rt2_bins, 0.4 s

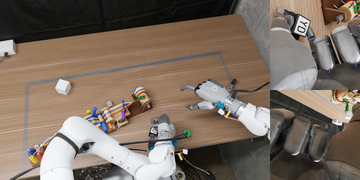R 454 -214 196, 33 44 -83, -90 -13 -42, 57, tips -69 -129 234, -66 -198 235, -30 -145 134, -9 -147 131, 10 -153 122. L 383 -68 61, 38 53 -76, 84 -55 3, 26, tips -60 151 223, -60 187 225, -30 153 127, -9 155 123, 10 160 115. Camera 47 80 1131, 46 -9 -88, -19 -98 0

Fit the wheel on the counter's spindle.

0 96 118 98 120 153 140 94 128 128 128 128 128 128 128 128 128 128 128 128 128 128 128 136 161 161 128 128 128 255 128 128 128 128 128 128 128 128 128 128 128 128 128 128 128
